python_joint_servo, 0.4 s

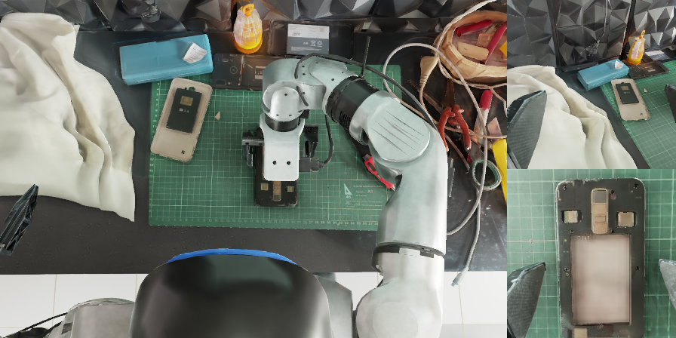R joints -85 -27 94 38 17 -52 81, 222 -46 28, -42 1 -91, 4 100 -1, 82. L joints 13 44 94 -43 -37 81 -80, 163 287 230, 91 -36 -23, -36 -93 4, 82. Camera 95 -5 679, 18 0 -98, 0 -100 0
right.servo_j([-1.477, -0.468, 1.643, 0.659, 0.293, -0.912, 1.406])
right.gripper.move(0.082)
left.servo_j([0.234, 0.771, 1.641, -0.759, -0.646, 1.406, -1.389])
left.gripper.move(0.082)

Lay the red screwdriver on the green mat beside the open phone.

right.servo_j([-1.542, -0.905, 1.694, 0.129, 0.401, -0.434, 1.249])
right.gripper.move(0.078)
